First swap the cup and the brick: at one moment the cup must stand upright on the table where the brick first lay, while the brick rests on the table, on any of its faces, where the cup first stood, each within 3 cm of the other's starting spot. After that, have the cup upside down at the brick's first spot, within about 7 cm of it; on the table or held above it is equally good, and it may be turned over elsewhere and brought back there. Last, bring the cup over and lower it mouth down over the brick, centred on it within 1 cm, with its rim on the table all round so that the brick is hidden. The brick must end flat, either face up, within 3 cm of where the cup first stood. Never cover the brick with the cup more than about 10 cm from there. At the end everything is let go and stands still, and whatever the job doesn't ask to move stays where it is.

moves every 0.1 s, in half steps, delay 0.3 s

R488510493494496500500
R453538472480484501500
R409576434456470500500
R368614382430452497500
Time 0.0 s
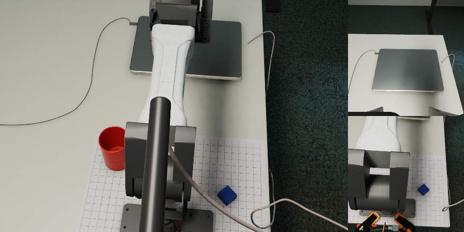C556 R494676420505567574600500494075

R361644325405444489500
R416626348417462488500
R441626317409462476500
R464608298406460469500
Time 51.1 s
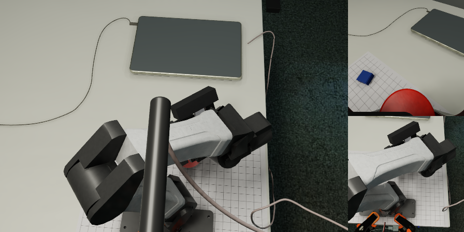C556 R496714373455560566583502555064

R469484490500472500490
R475484489500476500490
R479484489498478500490
R477486487498476500490
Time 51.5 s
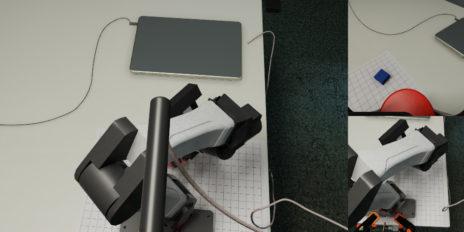C556 R488714373439559552566501575064

R477486487496478500490
R477488485496478500490
R479488485496476498490
R485488487496482498490
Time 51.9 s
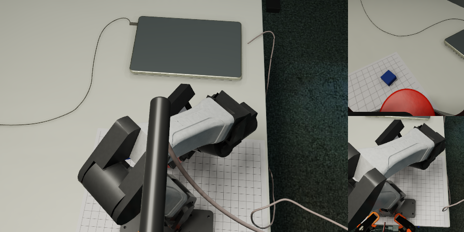C556 R485714372434559547559500581064

R492490490496488498490
R498490490494492498490
R498490492494492498490
R498490492494492498490
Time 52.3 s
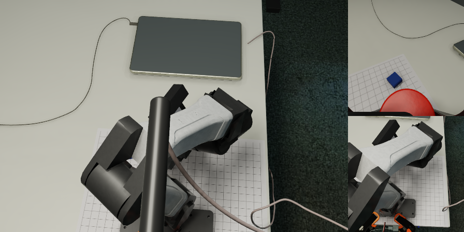C556 R483713371431558543552500585064

R498490492494494498490
R500494492496496498490
R498498492
R498500494
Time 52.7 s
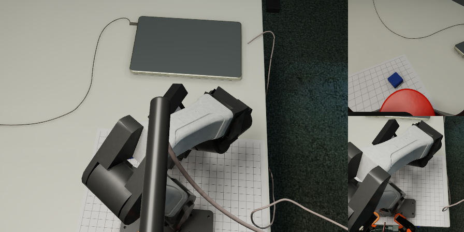C556 R482713371430558541551500586064

hold
hold
hold
hold
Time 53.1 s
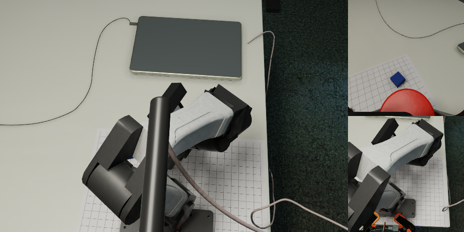C556 R482712369430559539549502587064

R480500507
R461500512
R447502519
R443506521500510504490
R441510525496514508490
